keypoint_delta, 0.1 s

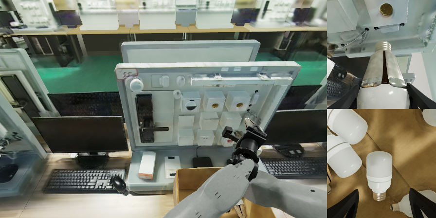R 254 875 306, -21 96 -20, -79 -5 61, 62. L 370 502 458, 53 11 84, 19 -98 1, 59. Base. Camera 980, 0 64 77, 100 0 0

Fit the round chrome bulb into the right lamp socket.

R500500500504500498496500503 L516494512499511497505485498 B500500500
